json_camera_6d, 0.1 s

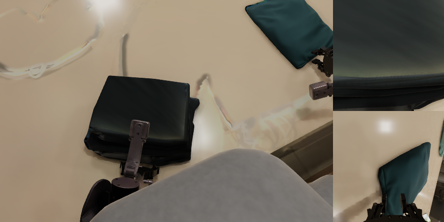R 478 -170 966, -36 -44 82, -30 -78 -55, 27. L -76 160 880, 6 -11 99, 99 14 -5, 71. Camera 908, 0 -31 -95
{"right": {"position": [0.478, -0.170, 0.966], "rotation": [-0.881, 0.450, -0.148, -0.303, -0.775, -0.554], "gripper": 0.027}, "left": {"position": [-0.076, 0.160, 0.880], "rotation": [0.135, -0.984, -0.119, 0.989, 0.142, -0.047], "gripper": 0.071}}

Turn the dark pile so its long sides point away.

{"right": {"position": [0.481, -0.169, 0.946], "rotation": [-0.880, 0.451, -0.149, -0.303, -0.775, -0.554], "gripper": 0.052}, "left": {"position": [-0.075, 0.160, 0.880], "rotation": [0.136, -0.983, -0.119, 0.989, 0.142, -0.046], "gripper": 0.071}}
